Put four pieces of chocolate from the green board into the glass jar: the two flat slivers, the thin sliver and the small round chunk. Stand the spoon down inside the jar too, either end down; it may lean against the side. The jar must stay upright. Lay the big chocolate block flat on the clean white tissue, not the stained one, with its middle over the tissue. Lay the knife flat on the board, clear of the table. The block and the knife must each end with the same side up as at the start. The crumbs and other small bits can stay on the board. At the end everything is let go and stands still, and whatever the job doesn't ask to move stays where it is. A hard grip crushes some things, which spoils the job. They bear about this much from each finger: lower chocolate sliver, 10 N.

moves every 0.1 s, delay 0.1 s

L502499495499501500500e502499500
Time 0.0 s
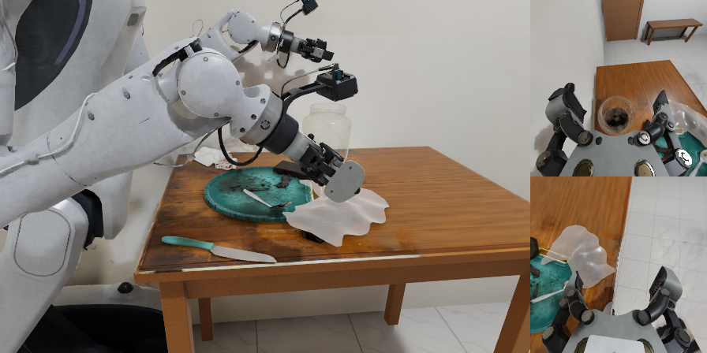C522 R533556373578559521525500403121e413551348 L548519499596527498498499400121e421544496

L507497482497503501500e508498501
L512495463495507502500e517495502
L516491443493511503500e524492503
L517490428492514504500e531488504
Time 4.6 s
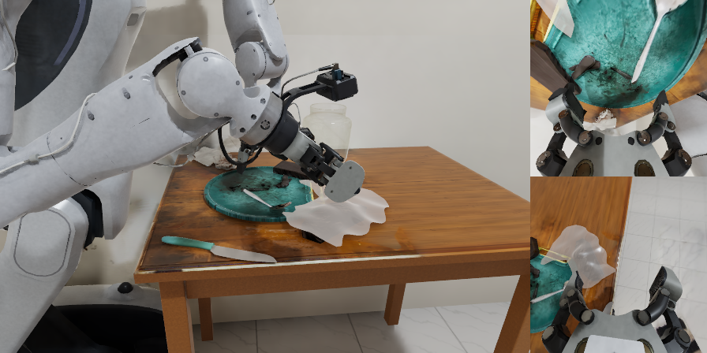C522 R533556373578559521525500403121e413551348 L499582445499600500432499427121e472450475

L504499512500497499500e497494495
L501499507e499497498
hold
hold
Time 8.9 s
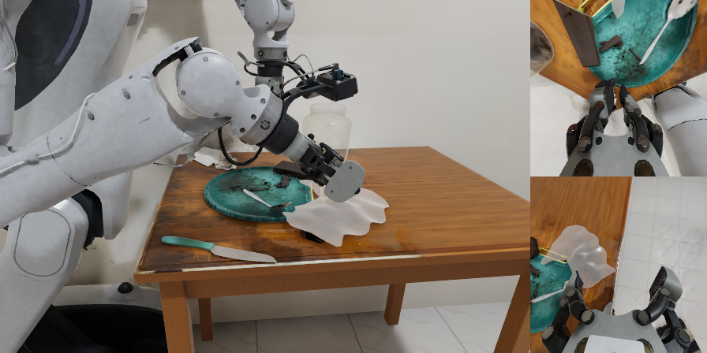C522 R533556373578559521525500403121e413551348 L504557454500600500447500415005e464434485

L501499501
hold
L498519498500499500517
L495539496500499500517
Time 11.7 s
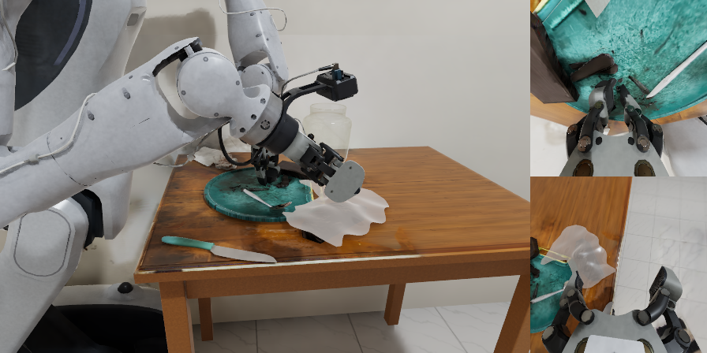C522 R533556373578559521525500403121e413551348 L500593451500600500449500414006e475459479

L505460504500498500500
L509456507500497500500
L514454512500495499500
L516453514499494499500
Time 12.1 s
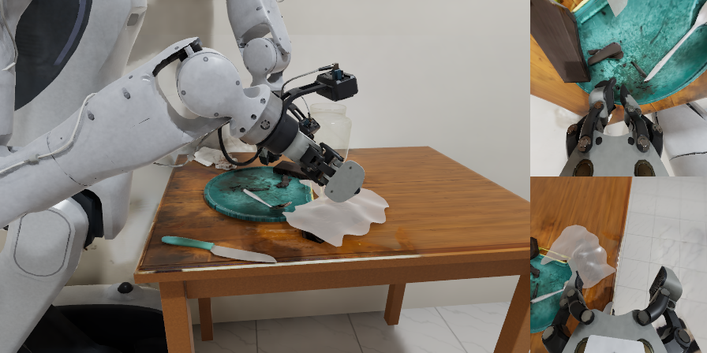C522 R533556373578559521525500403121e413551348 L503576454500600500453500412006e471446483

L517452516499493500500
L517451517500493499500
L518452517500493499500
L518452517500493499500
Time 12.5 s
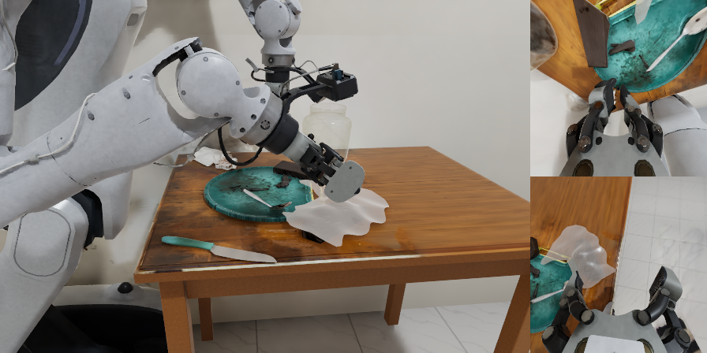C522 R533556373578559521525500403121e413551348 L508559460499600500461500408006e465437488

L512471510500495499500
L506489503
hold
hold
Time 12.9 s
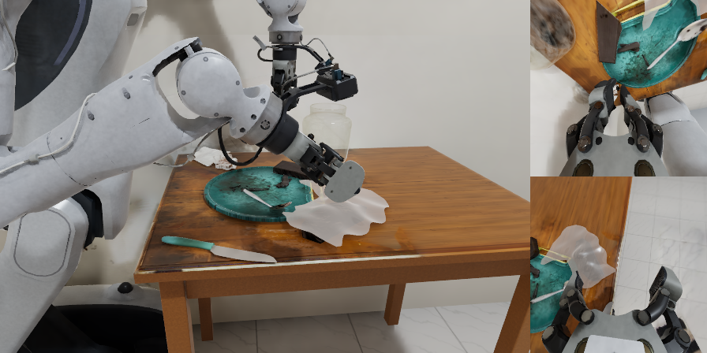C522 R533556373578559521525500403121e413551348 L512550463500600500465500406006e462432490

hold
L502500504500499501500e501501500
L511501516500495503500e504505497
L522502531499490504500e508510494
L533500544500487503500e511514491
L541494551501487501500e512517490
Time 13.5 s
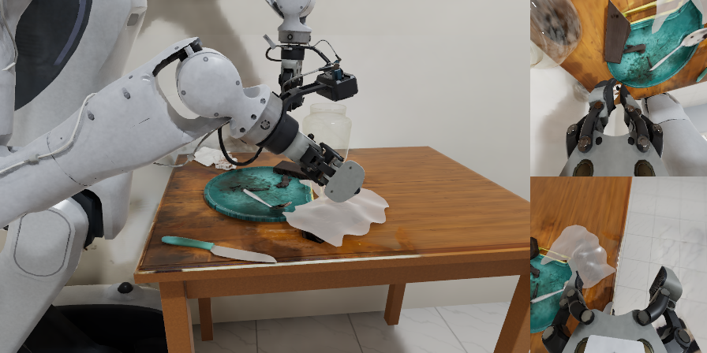C522 R533556373578559521525500403121e413551348 L517550471495600498474496403006e464435489

L545487551501490499500e513518489
L545481548502494497500e512519489
L540478540503498496500e510517490
L532479528503500496500e507513492
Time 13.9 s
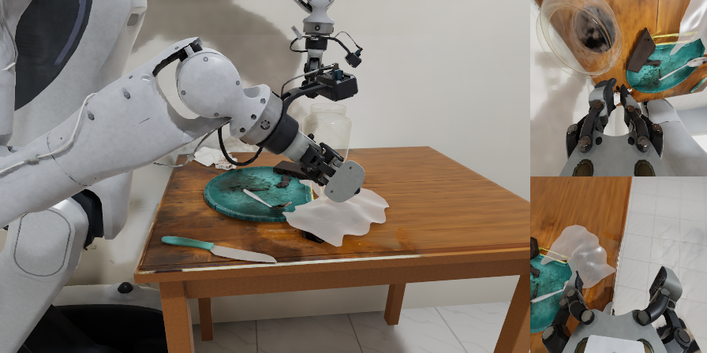C522 R533556373578559521525500403121e413551348 L536543491497600497486497401006e468441485

L520486516502501497500e504508495
L508495506e502503497
hold
hold
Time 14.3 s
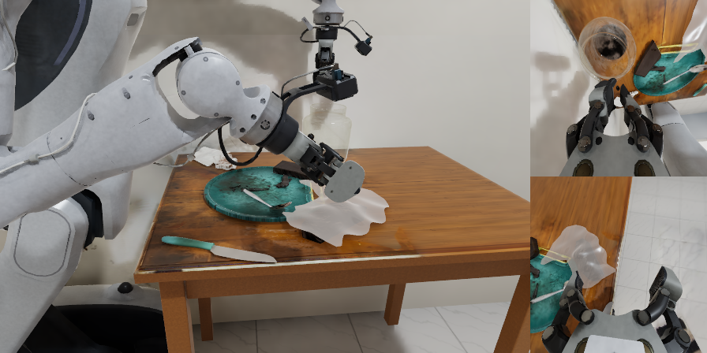C522 R533556373578559521525500403121e413551348 L541539495500600499485499401006e470446484

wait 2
L507508508
L515515516
L513527517
L509534512
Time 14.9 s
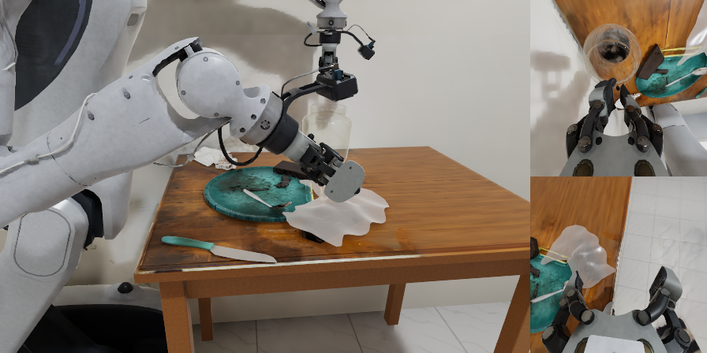C522 R533556373578559521525500403121e413551348 L545545499500600499485499401006e473452486

L503539505
L501541503
L499541501
L499541501
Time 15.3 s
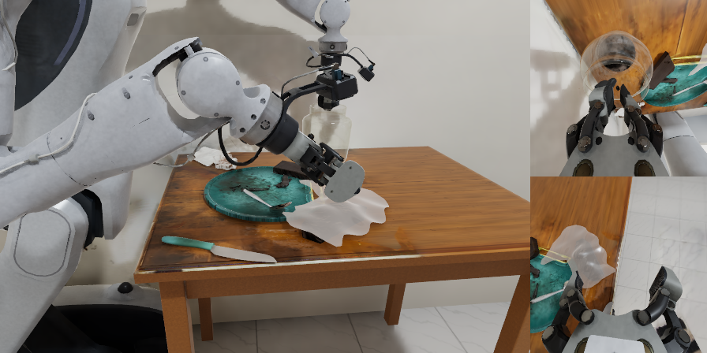C522 R533556373578559521525500403121e413551348 L546558500500600499485499401006e476462488

L499530501
L500520501
L501508502
L500503502
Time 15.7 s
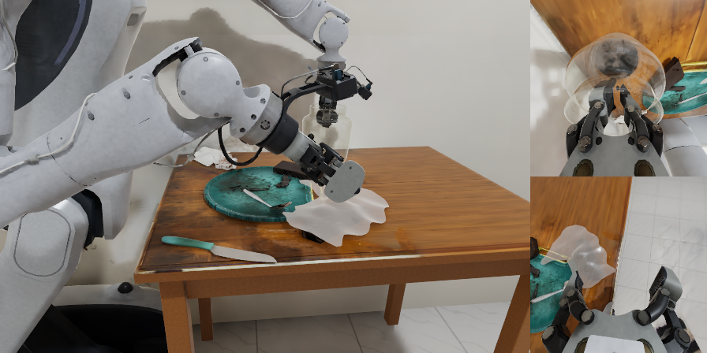C522 R533556373578559521525500403121e413551348 L546569500500600499485499401006e477470488

hold
hold
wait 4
L501500500500500500515
L501500500500500500515
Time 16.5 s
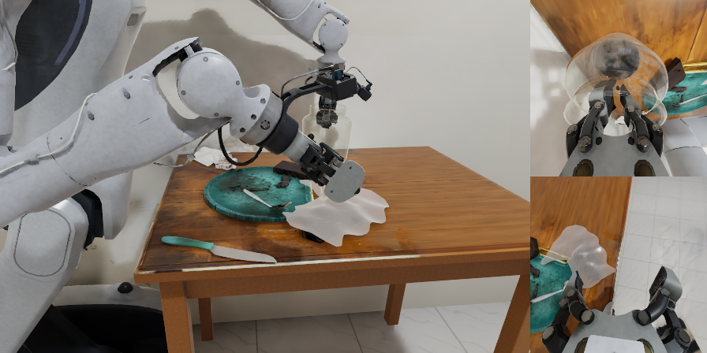C522 R533556373578559521525500403121e413551348 L546569501500600499485499401008e477471488

L500500500500500500510
hold
hold
hold
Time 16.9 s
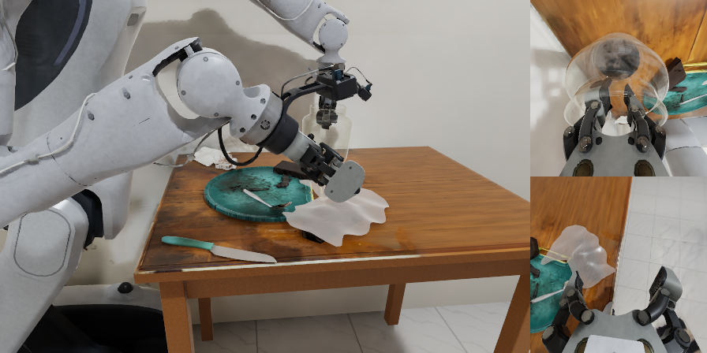C522 R533556373578559521525500403121e413551348 L546569501500600499485499401019e477470488

hold
L501475500
L500451500
L500437495
L495440490500499499500
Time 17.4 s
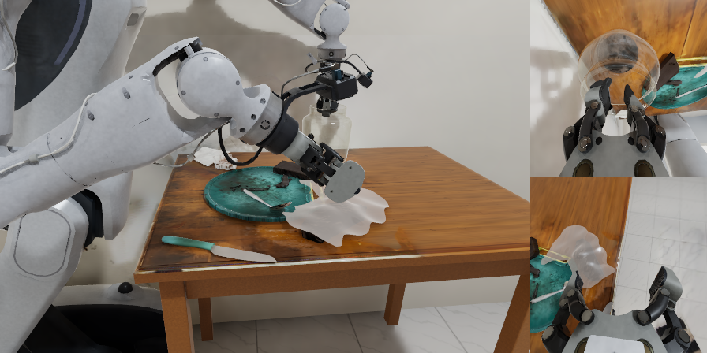C522 R533556373578559521525500403121e413551348 L546558501500600500485500401019e475462487

L480463473500496500500
L467484459500494500500
L459504451500494501500
L460510454500493501500
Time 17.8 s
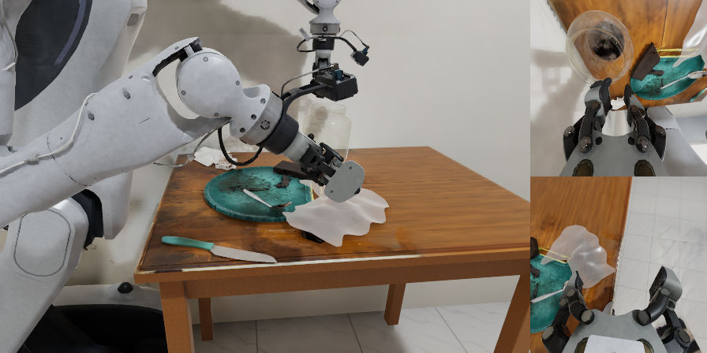C522 R533556373578559521525500403121e413551348 L535546487501600500494500400019e469443478

L460519456500493501500
L462525457500494501500
L463532459499494501500e496496494
L465535461499494501500e501501501
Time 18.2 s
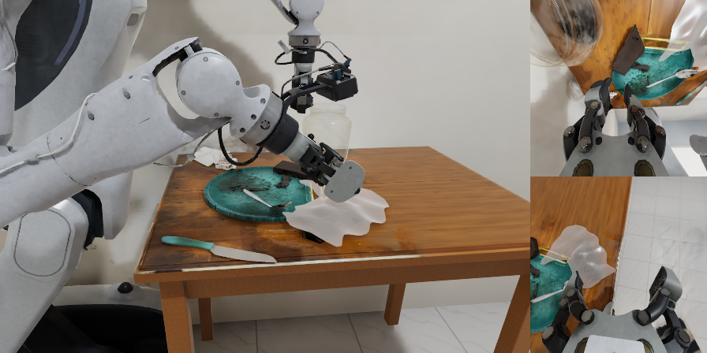C522 R533556373578559521525500403121e413551348 L523554473501600501503500400019e465437469

L464536460499494501500
L464538459499494502500
L463539461499494502500e509516500
L464539462500493501500e512519505
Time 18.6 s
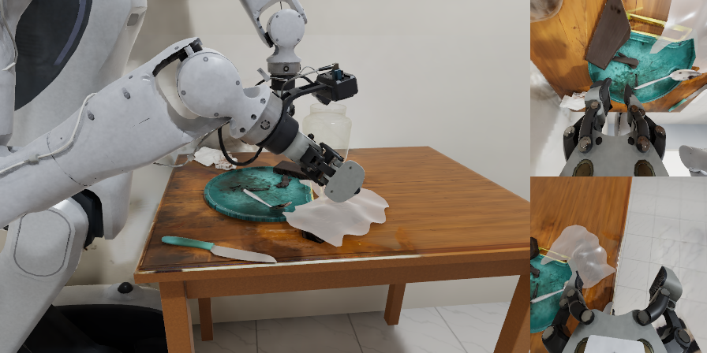C522 R533556373578559521525500403121e413551348 L511568458502600501513500401019e466440467

L463538458498493502500
L463538458498494502500
L476523476500497502500e508518500
L488509492e505508507
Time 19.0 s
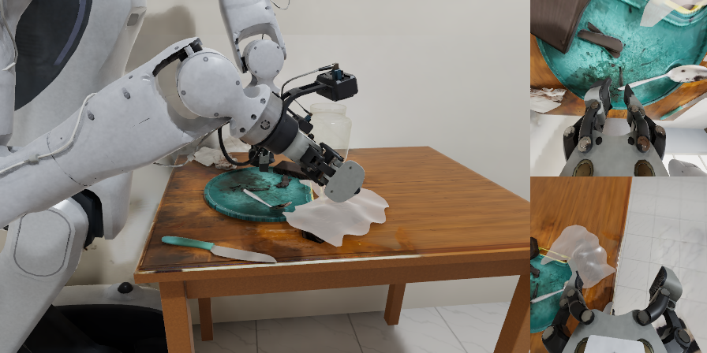C522 R533556373578559521525500403121e413551348 L498582443501600500523500403019e470447466

hold
hold
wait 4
L501510498500498500500
L501521498500497500500
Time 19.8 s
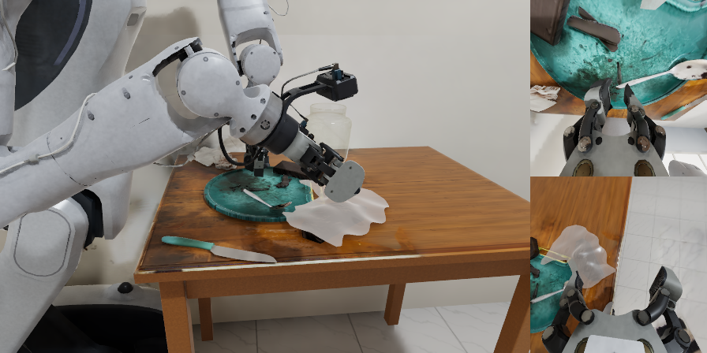C522 R533556373578559521525500403121e413551348 L497584442500600500524500403019e471450468

L499525499e511525512
L499523500500498500500e510525516
L498515498
L497509499
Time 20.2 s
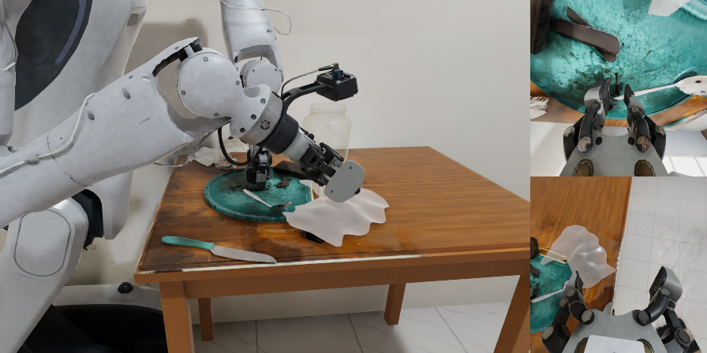C522 R533556373578559521525500403121e413551348 L498592442501600500527500404019e474458471

L500503500
Le502504507
Le502503506
hold
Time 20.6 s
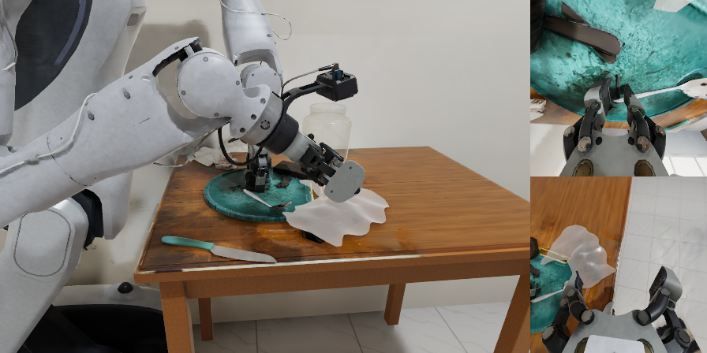C522 R533556373578559521525500403121e413551348 L497594442501600500527500404019e475460472

hold
hold
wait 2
L499501500500500500487
L499501500500500500487
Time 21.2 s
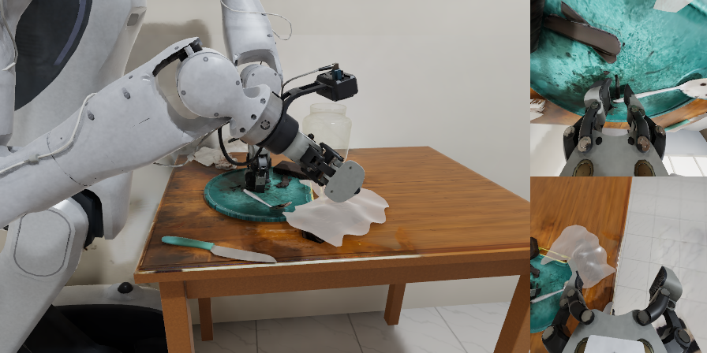C522 R533556373578559521525500403121e413551348 L497594442501600500527500404017e475460473

L500500500500500500493
hold
hold
hold
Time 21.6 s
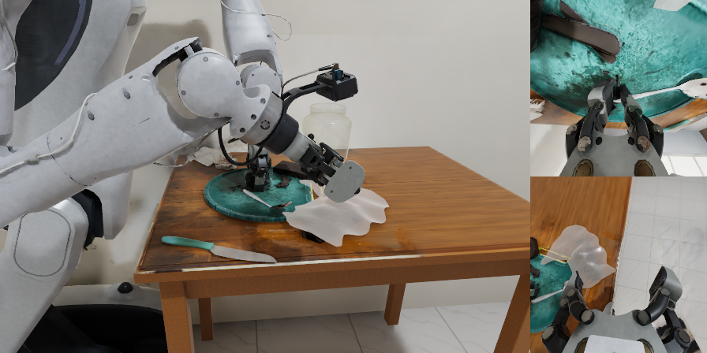C522 R533556373578559521525500403121e413551348 L497594442501600500527500404008e475460473

L505491502
L510481503
L513471505500501500500
L512467506500503500500e494477513
L511462507500504499500e492473514
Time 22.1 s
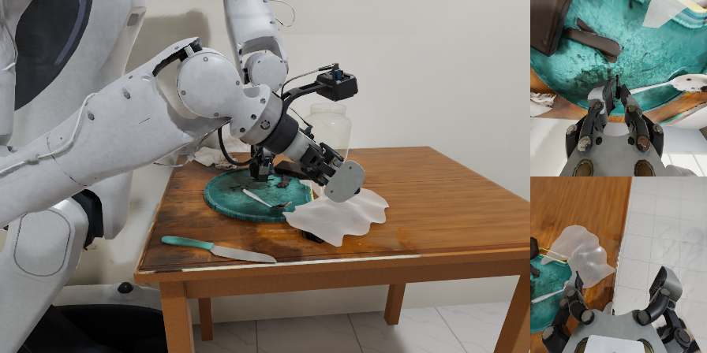C522 R533556373578559521525500403121e413551348 L500586443500600500525500403008e474454475

L509458506499504499500
L506473504
L503490502
hold
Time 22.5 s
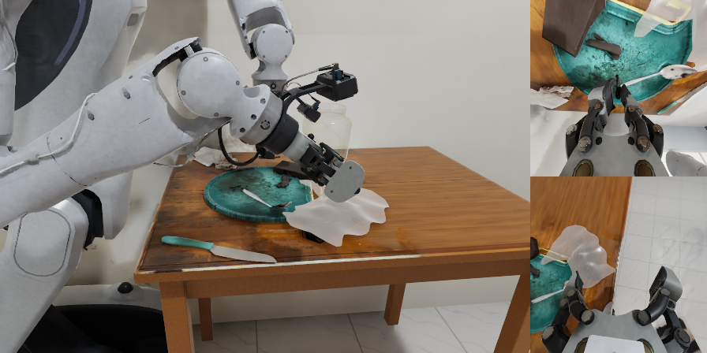C522 R533556373578559521525500403121e413551348 L503574445501600499521499402008e471446478

hold
hold
hold
L505499502e500500500
L519497508497499500500e500500500
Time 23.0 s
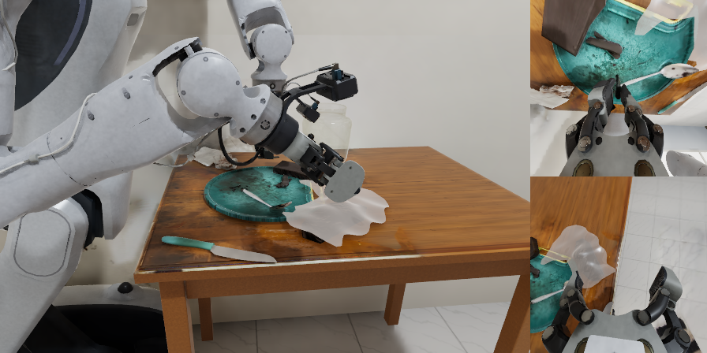C522 R533556373578559521525500403121e413551348 L503574445500600499521499402008e470445479

L538492518495498498500e500500502
L553485532495499497500e500500504
L561476543495502496500e500499505
L562467556497505495500e500499505
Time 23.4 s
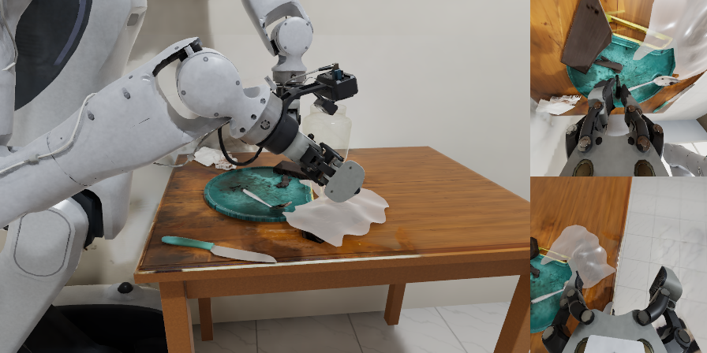C522 R533556373578559521525500403121e413551348 L518569452501600490520490403008e471445479

L555458566500509496500e499498506
L545452572504512498500e499499506
L534450572507512499500e500499505
L522453565509511500500e499499504
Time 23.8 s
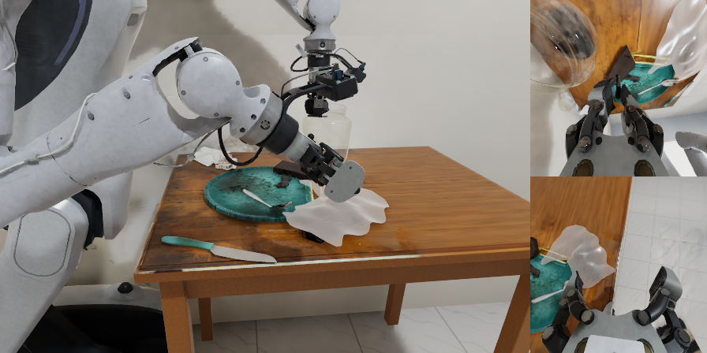C522 R533556373578559521525500403121e413551348 L536553477502599490505489401008e470445482

L513461553509509501500e499499503
L508475533507505500500e500500502
L504490515503502500500e500500501
L500498503
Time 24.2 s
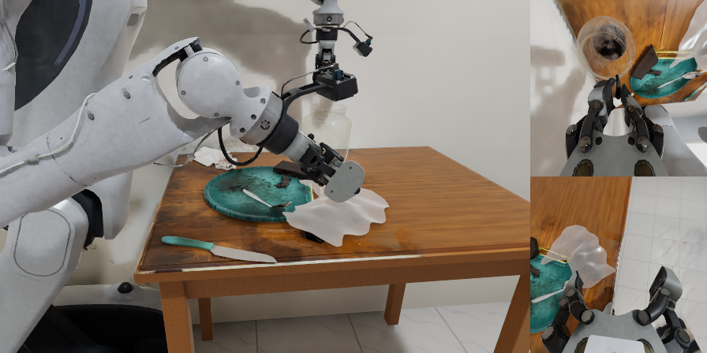C522 R533556373578559521525500403121e413551348 L541539494500600499494499400008e470444483

hold
hold
hold
L507508509
L514516517
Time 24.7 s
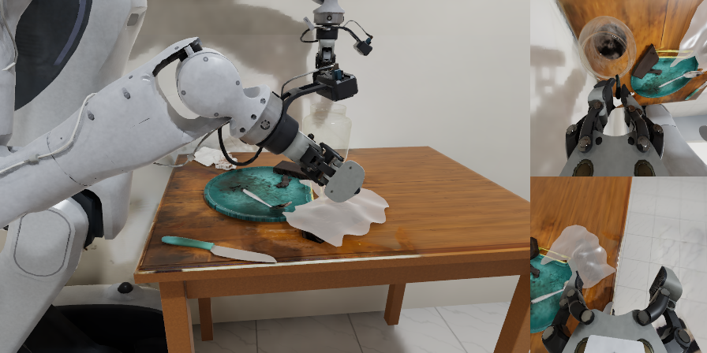C522 R533556373578559521525500403121e413551348 L542540495500600499493499400008e471446483

L512528517
L508534512
L503539505
L501541503
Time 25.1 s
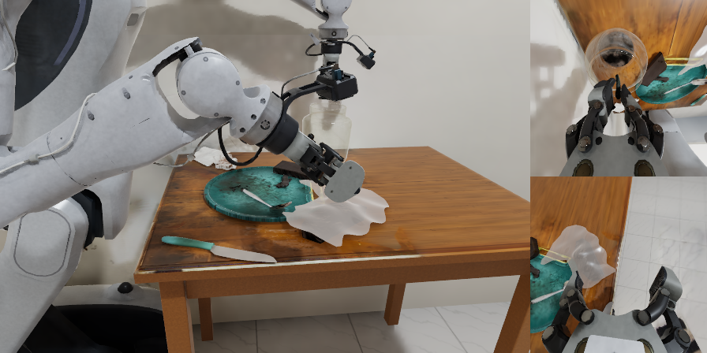C522 R533556373578559521525500403121e413551348 L546550500500600499494499400008e474457487

L499542501
L499541501
L499530501
L500520501
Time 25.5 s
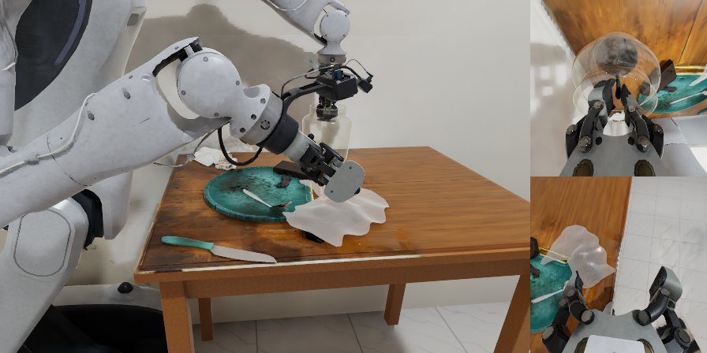C522 R533556373578559521525500403121e413551348 L546566500500600499494499400008e476467488

L501509501
L501503501
hold
hold
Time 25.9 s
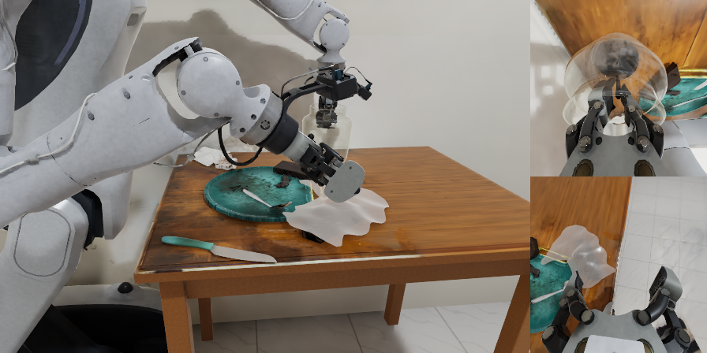C522 R533556373578559521525500403121e413551348 L546569500500600499493499400008e477471488

hold
hold
L500500501501500500512
L500500501501500500512
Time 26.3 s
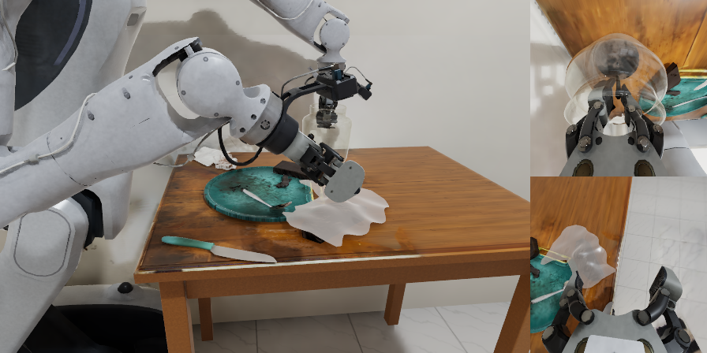C522 R533556373578559521525500403121e413551348 L546569500500600499494499400010e477471488

L500500500500500500509
hold
hold
hold
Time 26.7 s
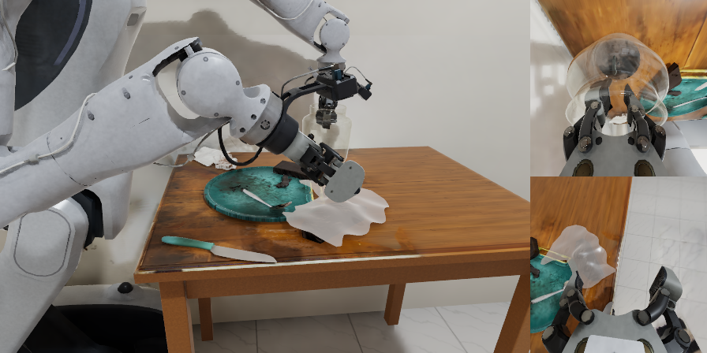C522 R533556373578559521525500403121e413551348 L546569501500600500494500400019e477471488

hold
L500477499
L500453499
L501439496
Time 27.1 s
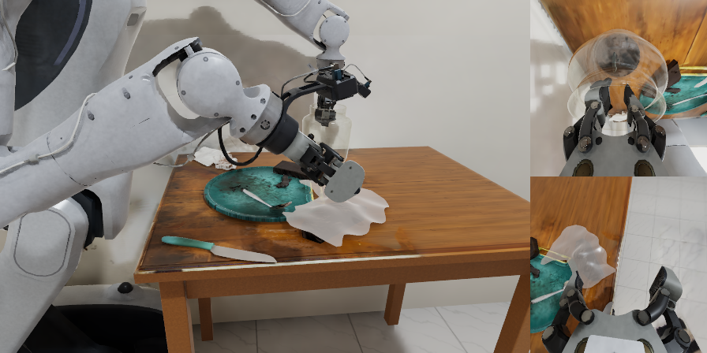C522 R533556373578559521525500403121e413551348 L545564501499600500494500400019e476467487

L498440493500502499500
L486462475500506499500
L477481460500510499500
L468501451500512501500
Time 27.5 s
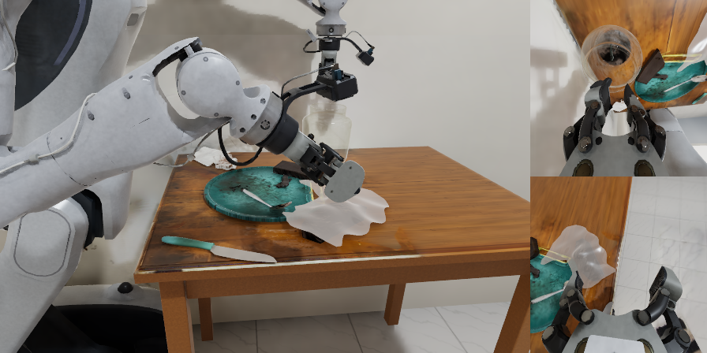C522 R533556373578559521525500403121e413551348 L542546495501600500488500401019e472450483

L470510453500512500500
L473527459500513501500
L476537465500514501500
L480548474500513501500e507515496
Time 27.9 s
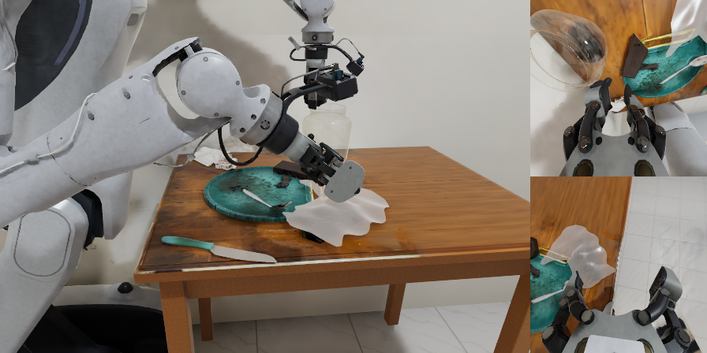C522 R533556373578559521525500403121e413551348 L532552477501600499471500404019e468443472

L483553479500512501500e511522503
L484555479499511501500
L484556479500511501500
L490534488500507502500
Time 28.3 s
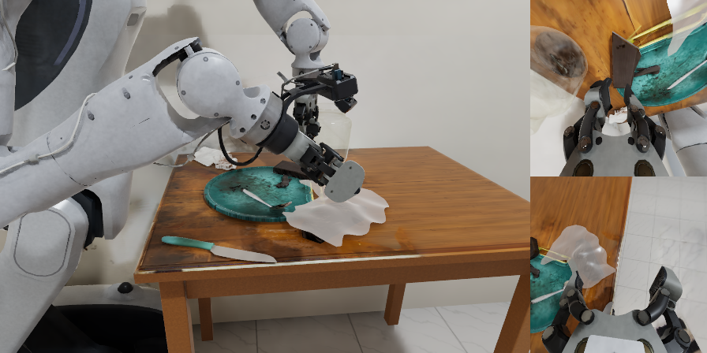C522 R533556373578559521525500403121e413551348 L525576467501600499453500412019e472451470

L496512496e504508506
L503499501e501499508
hold
hold
